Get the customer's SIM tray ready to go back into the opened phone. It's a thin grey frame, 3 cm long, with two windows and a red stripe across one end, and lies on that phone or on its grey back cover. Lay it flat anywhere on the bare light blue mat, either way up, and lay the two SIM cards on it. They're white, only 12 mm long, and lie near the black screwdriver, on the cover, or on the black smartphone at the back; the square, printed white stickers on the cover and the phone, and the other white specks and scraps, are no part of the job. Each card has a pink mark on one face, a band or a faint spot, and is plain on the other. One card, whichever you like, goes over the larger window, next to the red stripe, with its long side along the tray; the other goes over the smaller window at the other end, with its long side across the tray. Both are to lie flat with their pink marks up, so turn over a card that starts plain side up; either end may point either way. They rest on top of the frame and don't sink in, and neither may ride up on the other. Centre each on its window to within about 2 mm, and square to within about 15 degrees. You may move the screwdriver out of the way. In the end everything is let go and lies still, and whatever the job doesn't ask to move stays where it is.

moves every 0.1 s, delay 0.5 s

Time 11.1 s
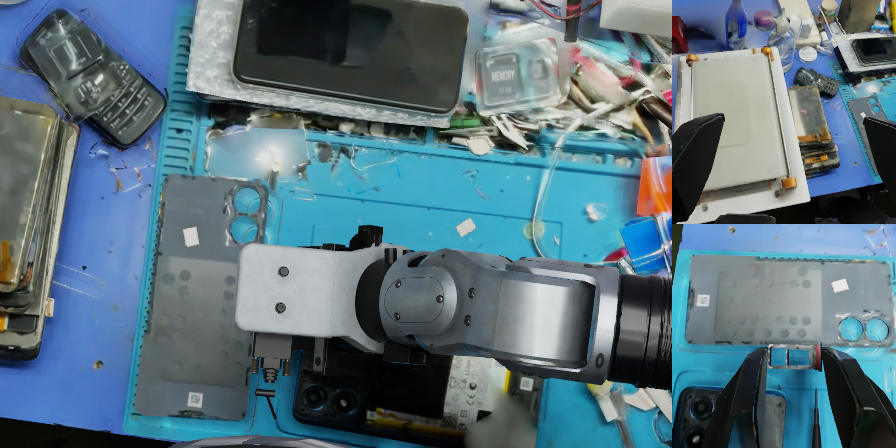C584 R491710258436577504508502600030e561657248 L428650255528558577594498467082e428638182

hold
hold
hold
hold
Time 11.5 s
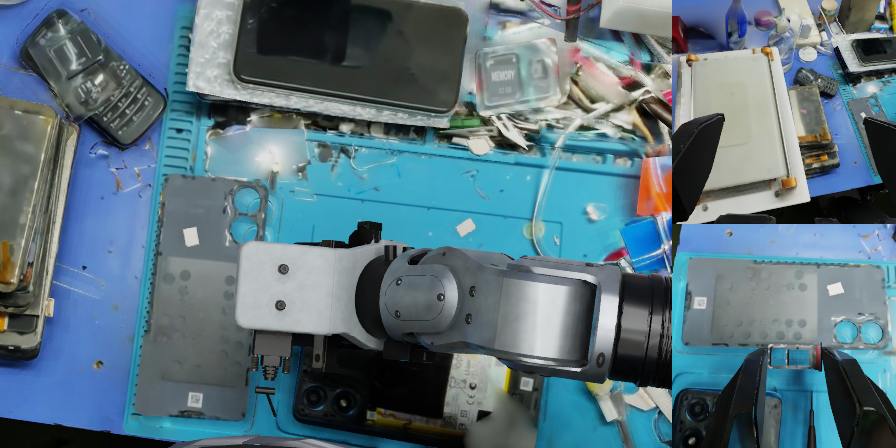C584 R491709259435576505508501600030e561657248 L428650255528558577594498467082e428638182

R499500501e500500500
R499500505500500502500e500500500
R499499510499499504500e501499500
R499499515499497506500e502499499
R501499518500495506500e502499499
R505499520501493507500e503498499
R510500519502490506500e503497499
R516502516503486503500e503497498
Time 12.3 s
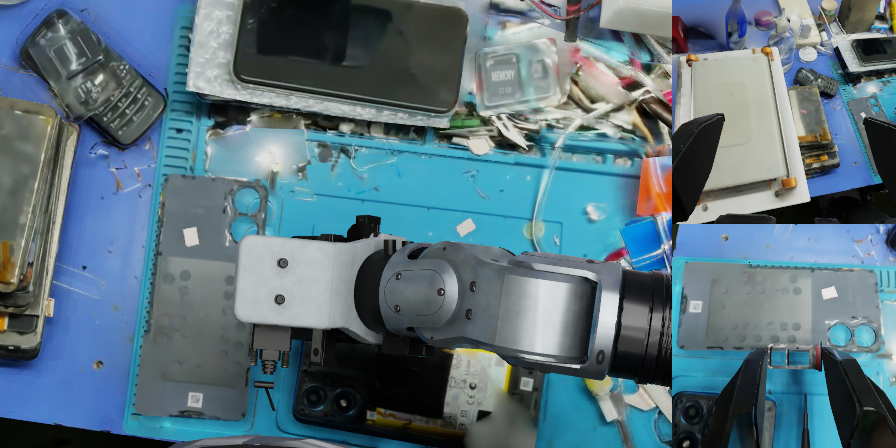C584 R491708260434575505508501600030e561656248 L428650255528558577594498467082e428638182

R522505511503483500500e503498499
R528507507503482498500e503497498
R533508504502482496500e504497498
R535509499501483494500e503497498
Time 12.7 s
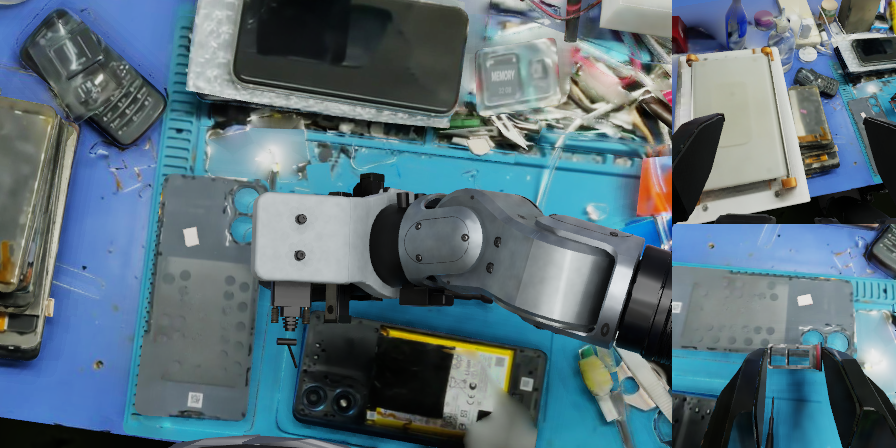C584 R491708266428570500502501600030e562656248 L428650255528558577594498467082e428638182

R533509497500485493500e503498499
R528508496500488493500e502498499
R519506497499492495500e501499499
R511503498499496497500e501499500
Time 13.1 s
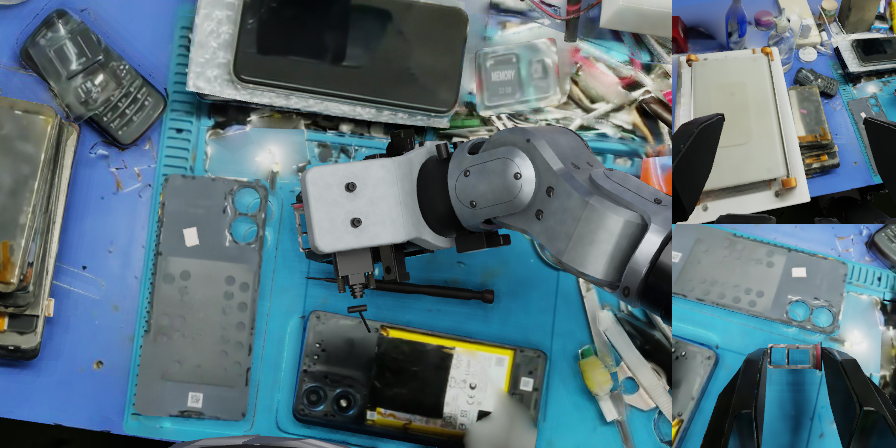C584 R500710270430570487479498598030e563655248 L428650255528558577594498467082e428638182

R505501500
hold
hold
hold
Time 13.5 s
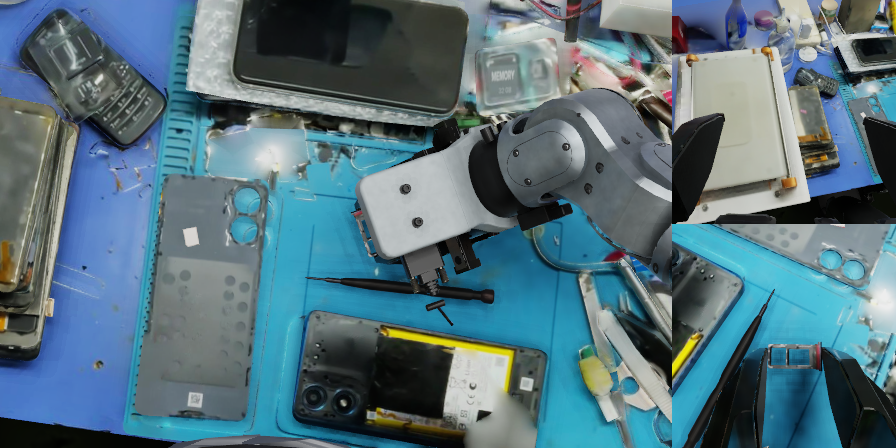C584 R510712269438575477464499593030e564654247 L428650255528558577594498467082e428638182

hold
hold
hold
hold
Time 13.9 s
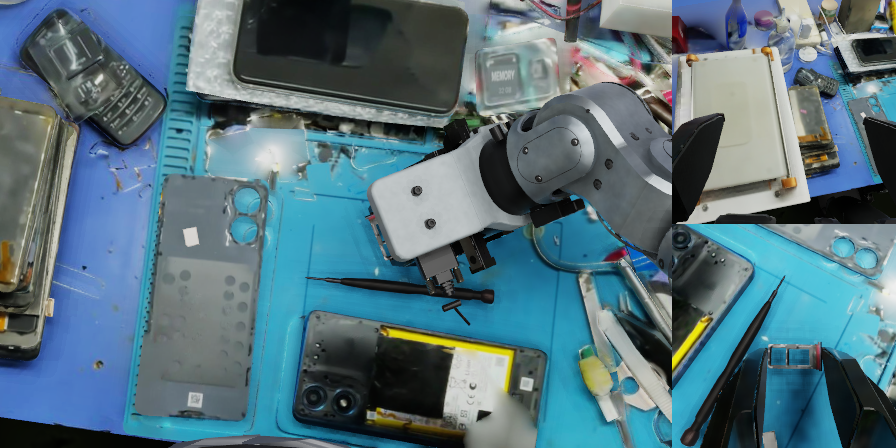C584 R511713269439575475463500593030e564654247 L428650255528558577594498467082e428638182

hold
R500502500
R500504499
R500505500
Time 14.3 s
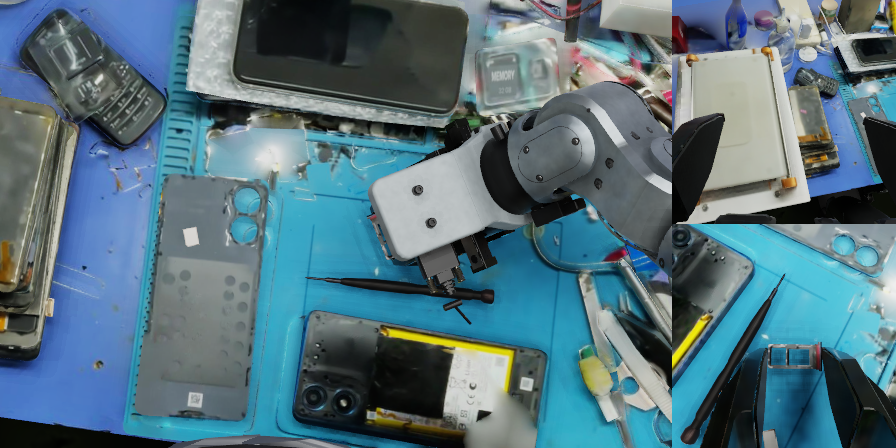C584 R511713269439576475463500593030e564654247 L428650255528558577594498467082e428638182

R499506499
R500507498
R500507498
R500507498
R500507499
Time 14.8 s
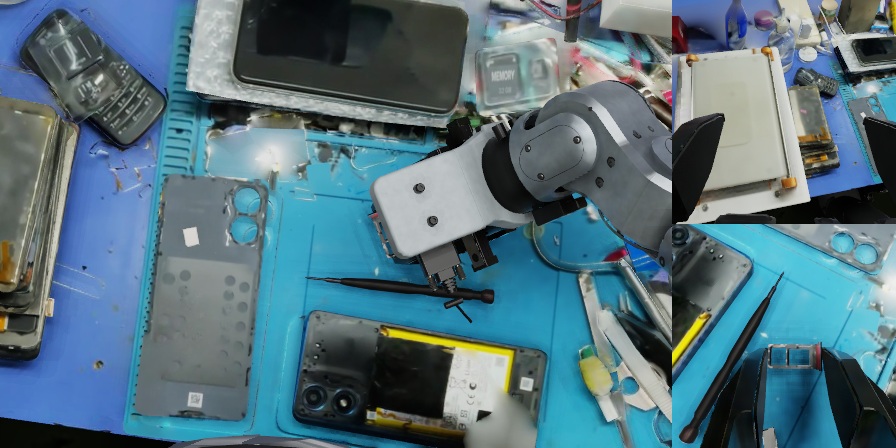C584 R511713269439575475463500593030e564654247 L428650255528558577594498467082e428638182

R501506498
R500506498
R500506498
R500507499
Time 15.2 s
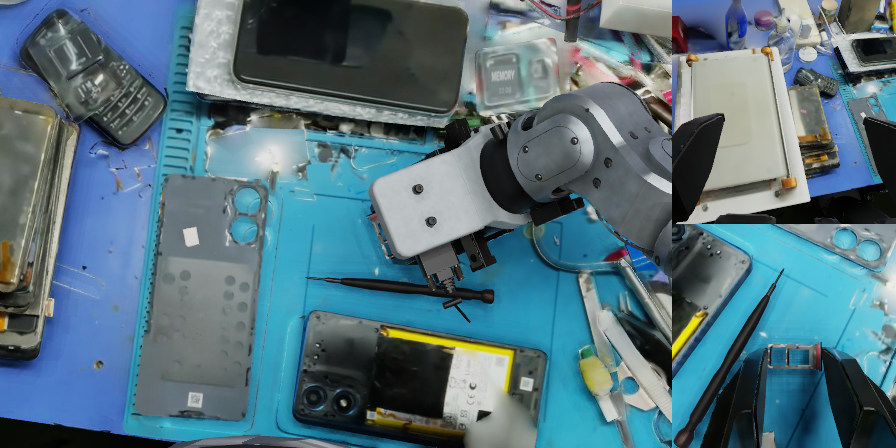C584 R511714269439575475463500593030e563655247 L428650255528558577594498467082e428638182

R500507498
R501506498
R501504498
R501504498
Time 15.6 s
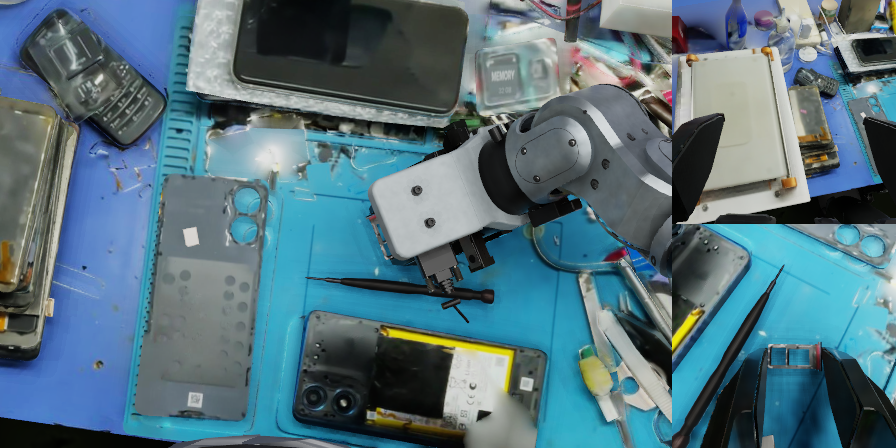C584 R511716269439575475463500593030e563656247 L428650255528558577594498467082e428638182

R500504498
R500504498
R501504497
R501503497
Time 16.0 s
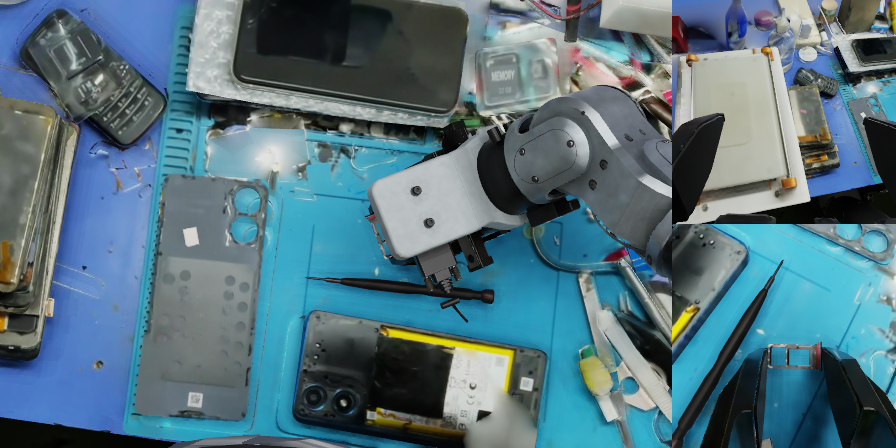C584 R511717269439575475463500593030e562657248 L428650255528558577594498467082e428638182

R501503497
R501503498
R501500498
R501498498
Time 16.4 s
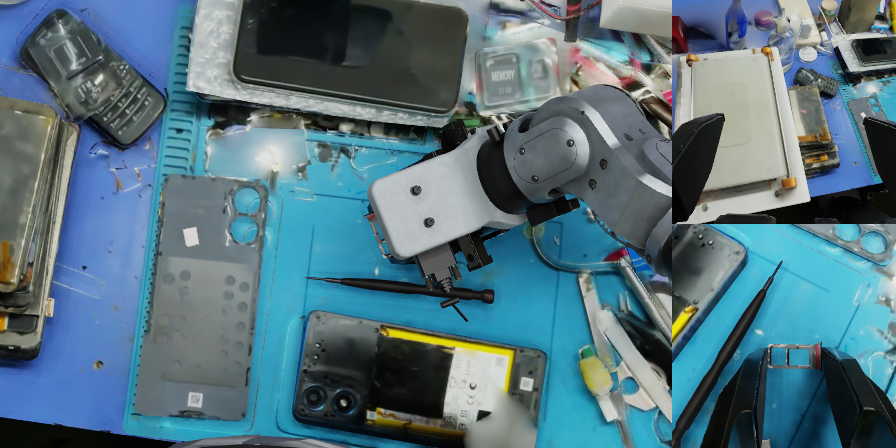C584 R510717269438575476463500593030e562657248 L428650255528558577594498467082e428638182

R501498498
R501498498
R501499499500500500514
R500499499500500500510
R500499500500499500505
hold
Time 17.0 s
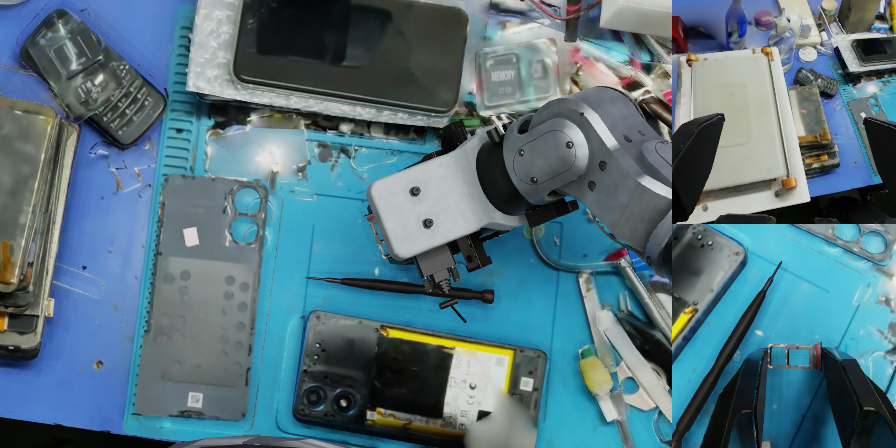C584 R511717269439575476463500593030e562657247 L428650255528558577594498467082e428638182

hold
hold
R500497501
R500495501
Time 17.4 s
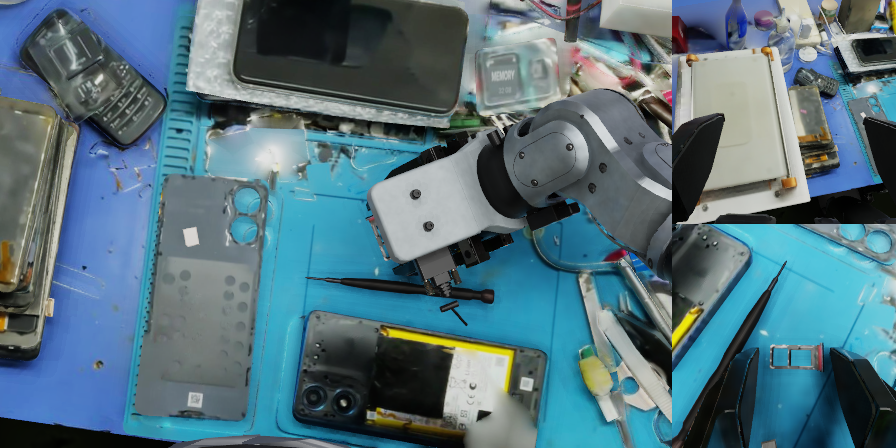C584 R511717268439575475463501593041e562657247 L428650255528558577594498467082e428638182

R500487501499499504478
R499479500498497507478
R497481501498497507488
R497489502500499505500
R497495503
R497496502
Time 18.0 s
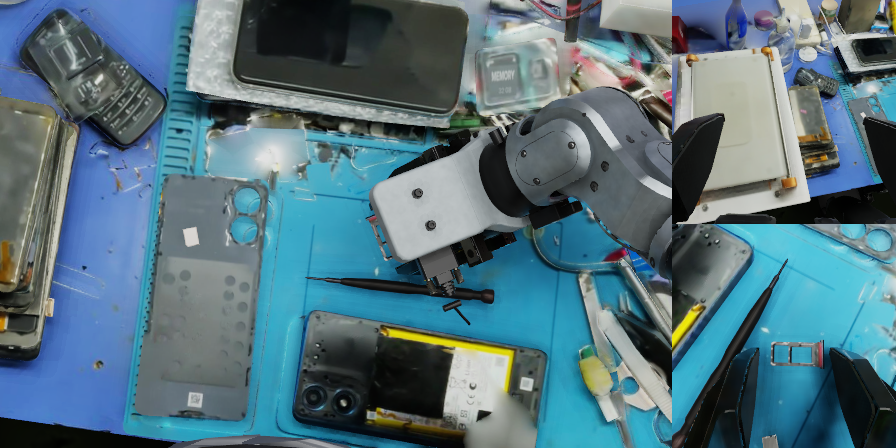C584 R511716268440576475462501593036e563656247 L428650255528558577594498467082e428638182

R498498502
R498498502
R499498501
hold
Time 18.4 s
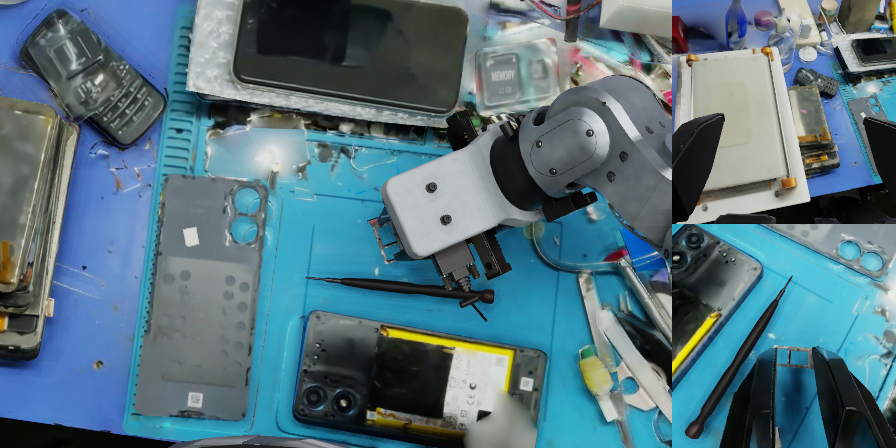C584 R511712268437572471460501591019e564655247 L428650255528558577594498467082e428638182

hold
hold
hold
R501501499499500500500e499500501
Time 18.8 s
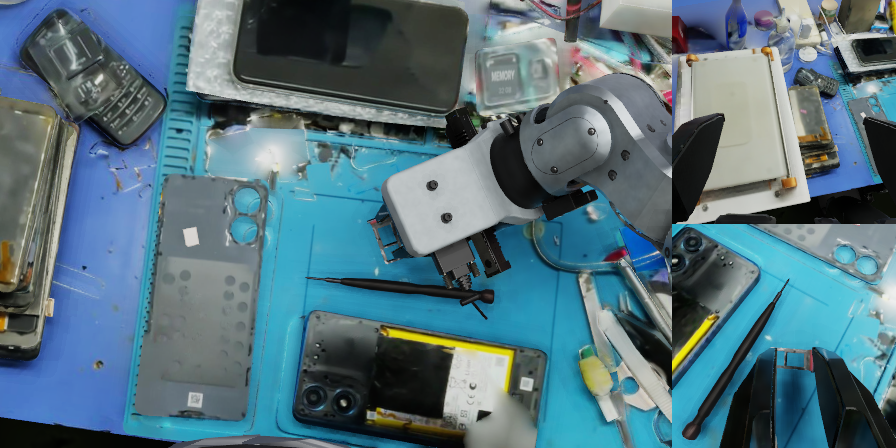C584 R511712268436571472460500592019e564655247 L428650255528558577594498467082e428638182

R505502498497499501500e499500501
R512503497495499502500e498500502
R518503499495499503500e498499503
R522502501497498503500e497499503
R525501503499498503500e497499503
R525500504501498502500e497500503
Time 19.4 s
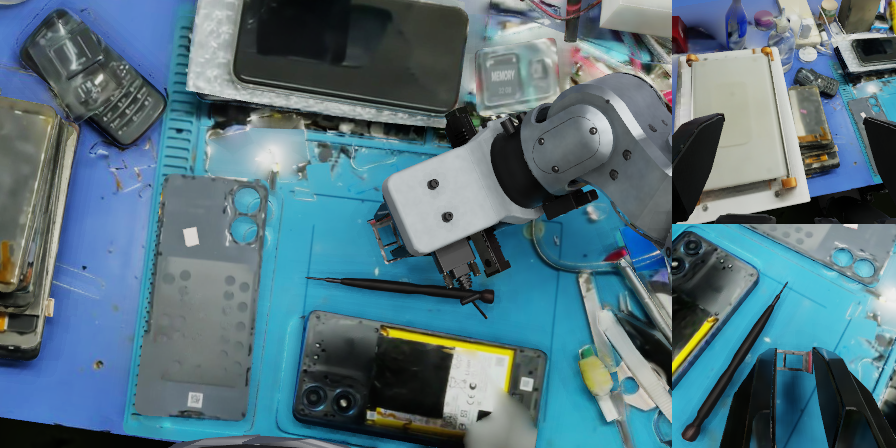C584 R511711268435570471460500592019e564655247 L428650255528558577594498467082e428638182

R523500505503498501500e498499502
R517500504e498499502
R509500502e499500501
R504500501
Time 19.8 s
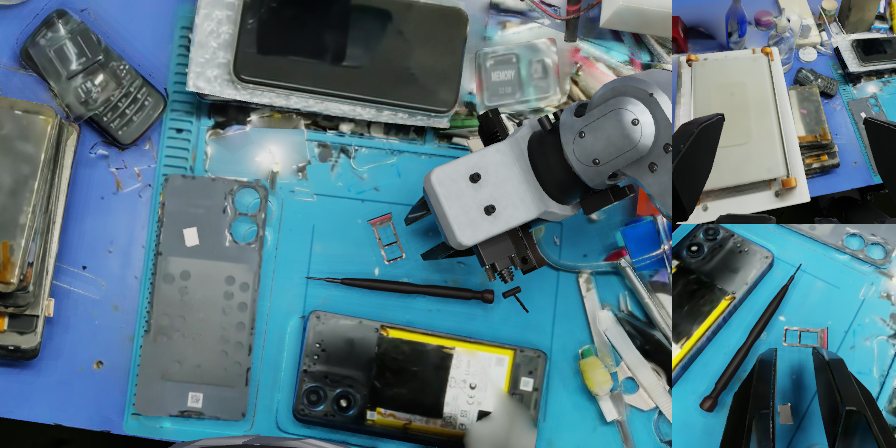C584 R517712268433567467459503591019e563655248 L428650255528558577594498467082e428638182

R502500501
R503502500
R503502500
R502502500
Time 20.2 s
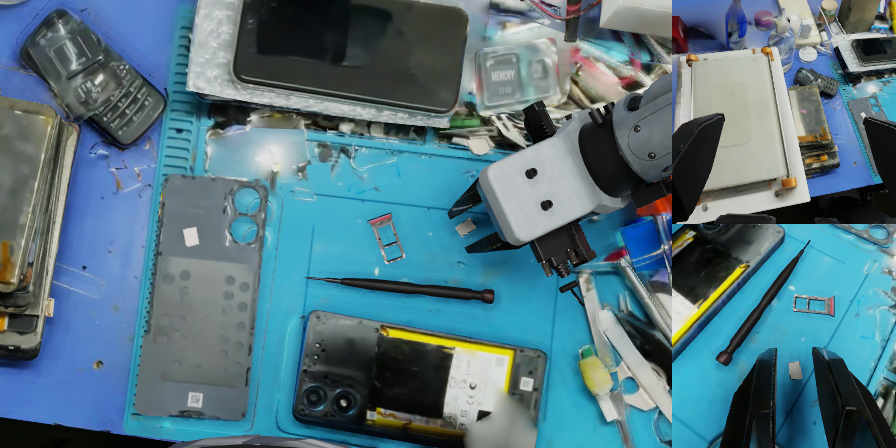C584 R523712269432566468457500590019e562655248 L428650255528558577594498467082e428638182

R502502499
R502501499
hold
hold
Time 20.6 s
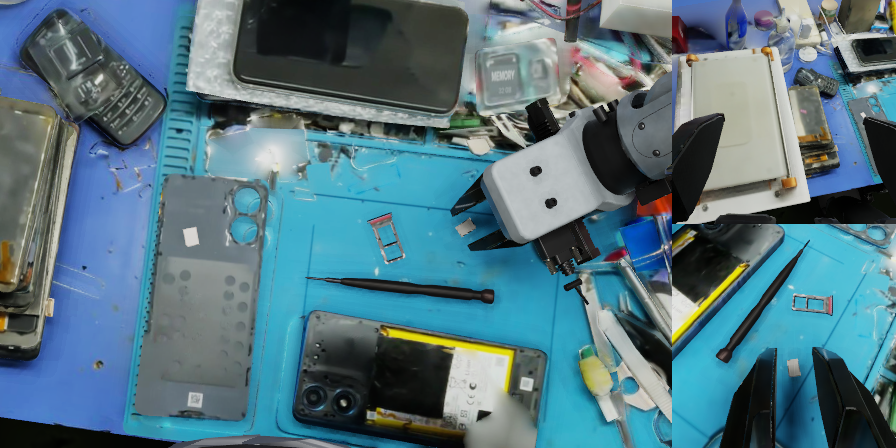C584 R524712270432566468457500590019e562655248 L428650255528558577594498467082e428638182

hold
hold
R501502501
R501504502
